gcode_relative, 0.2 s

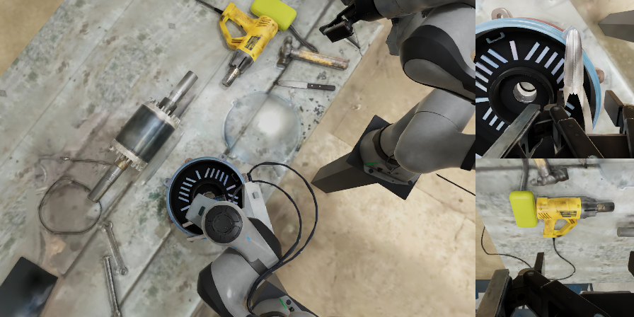R 351 -387 390, 48 -1 -88, 1 100 0, 88. L 287 149 163, 0 2 -100, -79 62 2, 48. Camera 279 108 1130, 9 -13 -99, -82 -57 0

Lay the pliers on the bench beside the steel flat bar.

T2 G91 G1 X-0.2 Y0.0 Z0.6 A-0.2 B-0.1 C-0.2 S48.5
